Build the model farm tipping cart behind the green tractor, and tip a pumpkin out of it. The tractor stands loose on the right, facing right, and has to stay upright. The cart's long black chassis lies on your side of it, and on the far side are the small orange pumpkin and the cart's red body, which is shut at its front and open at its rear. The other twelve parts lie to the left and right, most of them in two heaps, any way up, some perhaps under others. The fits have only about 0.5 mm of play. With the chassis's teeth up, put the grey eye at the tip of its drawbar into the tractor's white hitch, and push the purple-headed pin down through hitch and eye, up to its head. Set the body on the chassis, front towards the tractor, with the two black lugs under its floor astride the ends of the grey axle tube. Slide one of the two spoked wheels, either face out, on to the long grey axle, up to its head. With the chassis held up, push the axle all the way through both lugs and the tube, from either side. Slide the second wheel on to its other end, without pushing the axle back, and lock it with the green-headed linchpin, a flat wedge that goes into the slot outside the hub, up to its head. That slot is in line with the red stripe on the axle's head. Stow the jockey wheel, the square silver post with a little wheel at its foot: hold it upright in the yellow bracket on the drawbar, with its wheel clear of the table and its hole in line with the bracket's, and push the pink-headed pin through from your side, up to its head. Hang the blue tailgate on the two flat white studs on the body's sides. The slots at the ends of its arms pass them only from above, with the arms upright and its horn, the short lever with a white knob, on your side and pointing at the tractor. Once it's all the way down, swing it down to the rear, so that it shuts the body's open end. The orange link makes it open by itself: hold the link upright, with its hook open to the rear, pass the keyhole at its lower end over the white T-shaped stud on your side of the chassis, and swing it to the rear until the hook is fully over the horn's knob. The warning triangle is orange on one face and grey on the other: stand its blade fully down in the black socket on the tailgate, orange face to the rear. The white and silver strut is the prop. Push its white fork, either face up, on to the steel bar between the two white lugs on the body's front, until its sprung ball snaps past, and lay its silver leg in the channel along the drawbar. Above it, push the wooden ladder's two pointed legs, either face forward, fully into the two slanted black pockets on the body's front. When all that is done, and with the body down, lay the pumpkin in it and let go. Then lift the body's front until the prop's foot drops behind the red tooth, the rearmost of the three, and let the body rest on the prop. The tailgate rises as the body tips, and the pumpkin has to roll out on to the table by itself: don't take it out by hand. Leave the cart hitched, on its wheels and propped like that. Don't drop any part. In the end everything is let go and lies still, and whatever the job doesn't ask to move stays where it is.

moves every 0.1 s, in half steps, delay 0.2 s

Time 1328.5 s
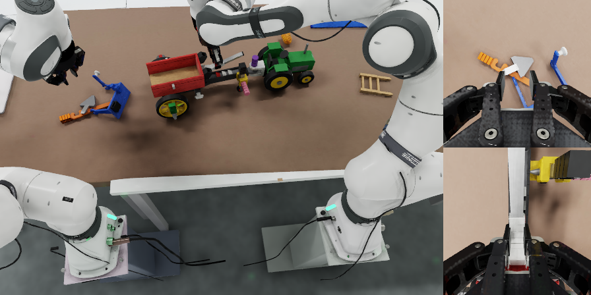C563 R498699430510600501527498404018e589603365 L385684403473594521559499581035e386594273

R511512481491500546490
R509512481491500544490e543468461
R509510479491502542490e538472464
R509508479494502536490
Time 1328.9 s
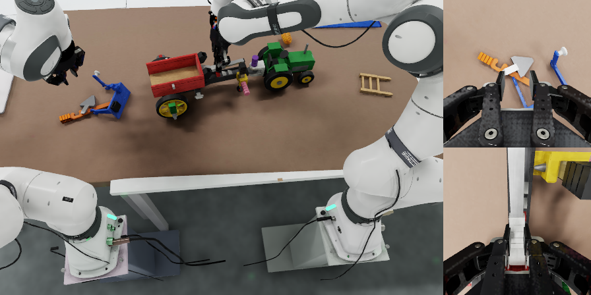C563 R498702430483598493528498404018e598600363 L385684403473594521559499581035e386594273

R509504479496502528490
R509502481496502524490
R509500481497500518490
R509502481497500516490
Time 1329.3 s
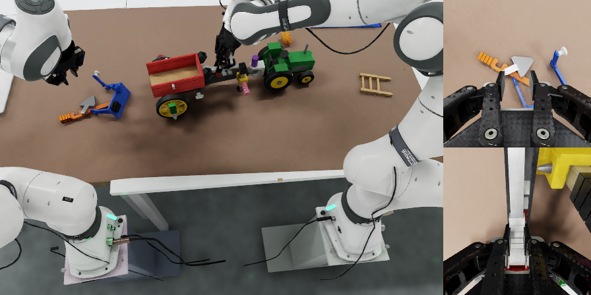C563 R498704430467594490528499404018e602599362 L385684403473594521559499581035e386594273

R509502481497500510490
R509504481498500506490
R509504483
R507502482
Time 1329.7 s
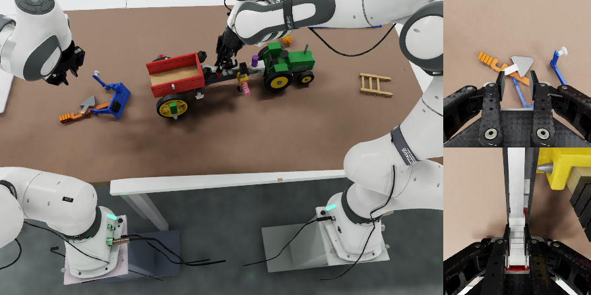C563 R498703429462592489527500404018e604598362 L385684403473594521559499581035e386594273

R507502482
R507502482
R509502485
R509504487
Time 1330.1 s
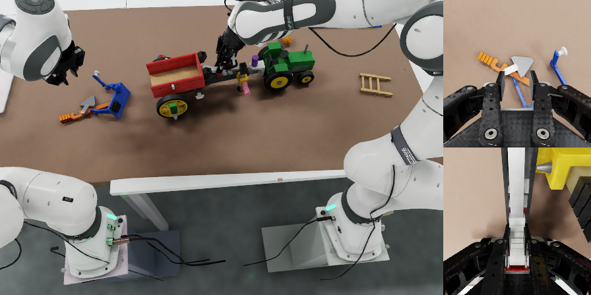C563 R498703429461591489527500404018e605598362 L385684403473594521559499581035e386594273

R509504489
R509504491
R507502492
R506502494
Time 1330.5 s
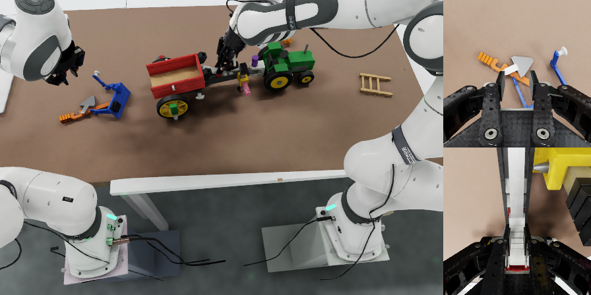C563 R498704428459591489527500404018e606598361 L385684403473594521559499581035e386594273

R504500494
R504500494
R504500494
R504500496
R504498496
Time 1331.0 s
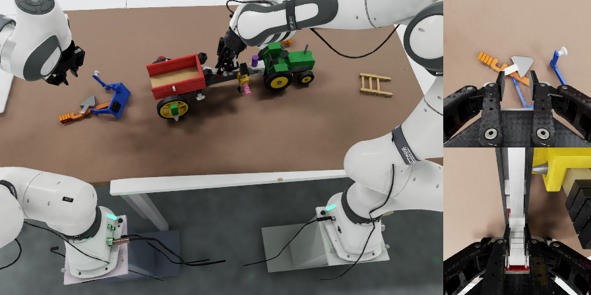C563 R499704428459591489527500404018e606598361 L385684403473594521559499581035e386594273

hold
hold
hold
hold
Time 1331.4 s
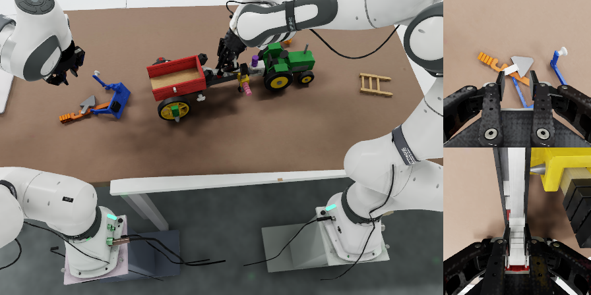C563 R499704427460591489528500404018e605597360 L385684403473594521559499581035e386594273

hold
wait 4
R500500504500502500517 L510504507500494500500
R500500504500502500517 L521510511498488498500
R500500504500502500517 L545522523498478498500
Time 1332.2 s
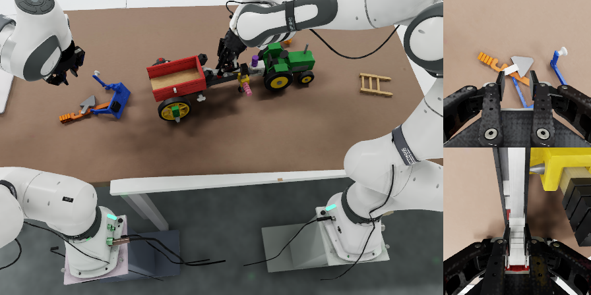C563 R499704427461591489528500404018e605597360 L385684403473594521559499581035e387593274

R498498506500502502510 L568534536496470498500
R496498506 L568534536494472498500
R494500506 L580540541494470496500
R494500504 L587544544492466493500
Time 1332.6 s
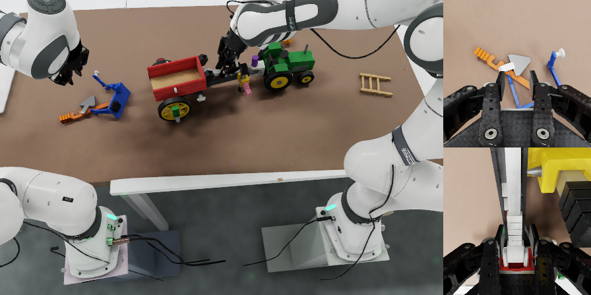C563 R500704427461591488528499404035e605597360 L389686404470593520551498586035e389592278

R494500504 L574534535495472492500
R494496504 L570532531495472492500
R494490504 L566528526494472494500
R494474504 L561524520494474494500
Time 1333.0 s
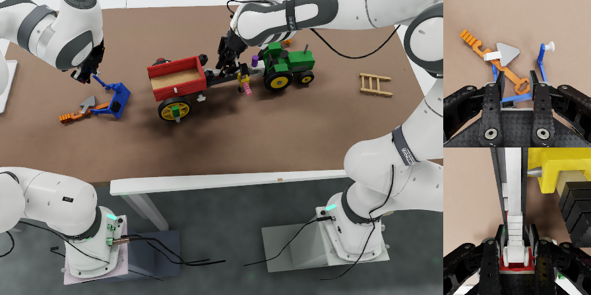C563 R500704427461591488527499404035e605597360 L398691410467593515538499592035e393588290

R496458502 L559522516494478494500
R498438500 L553518511494480494500
R502424496 L548516509494482494500
R522416495502492496490 L540512505494486494500
